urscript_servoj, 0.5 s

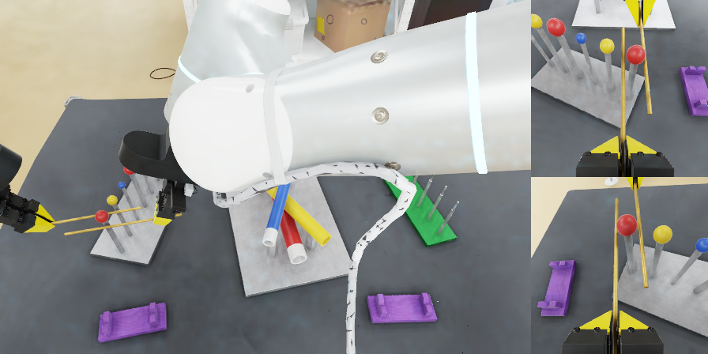R joints 37 -68 1 86 -10 42 -47, 530 186 102, -22 44 -87, 97 18 -15, 3. L joints 32 -9 -10 116 24 43 86, 521 371 105, 9 -46 -88, -98 -19 1, 4. Camera 183 23 592, 66 -1 -75, -2 -100 -1
servoj([0.6381, -1.1912, 0.0218, 1.4960, -0.1687, 0.7319, -0.8232]) # right
rq_move(245) # right
servoj([0.5501, -0.1507, -0.1743, 2.0278, 0.4138, 0.7430, 1.5061]) # left
rq_move(244) # left

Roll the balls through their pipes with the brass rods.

servoj([0.6394, -1.1937, 0.0256, 1.4758, -0.1681, 0.7122, -0.8212]) # right
rq_move(255) # right
servoj([0.5465, -0.1404, -0.1769, 2.0334, 0.4089, 0.7352, 1.5029]) # left
rq_move(255) # left
